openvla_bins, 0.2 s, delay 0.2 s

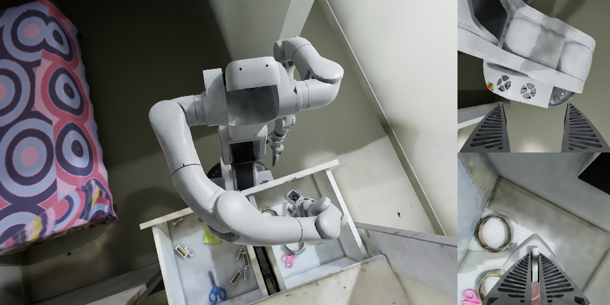R 287 256 957, 0 23 97, 70 -69 17, 12. L 249 36 1351, -9 59 80, -43 -75 50, 119. Base. Camera 1055, 0 -23 -97

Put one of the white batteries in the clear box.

128 128 130 128 128 128 0 128 128 128 128 128 128 252 128 128 128
